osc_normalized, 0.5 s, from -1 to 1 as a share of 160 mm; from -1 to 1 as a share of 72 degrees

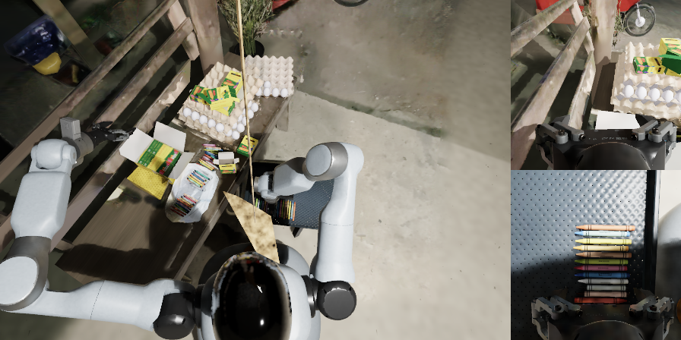R 386 -122 -58, 3 -10 -99, -97 23 -5, 102. L 655 439 321, 74 -33 -58, -40 -92 2, 102. Camera 6 -18 1156, 43 -3 -90, -10 -99 -2

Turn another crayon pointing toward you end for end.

[0.020, 0.081, -0.010, 0.000, 0.000, 0.000, -0.99, 0.000, 0.000, 0.000, 0.000, 0.000, 0.000, -1.00]
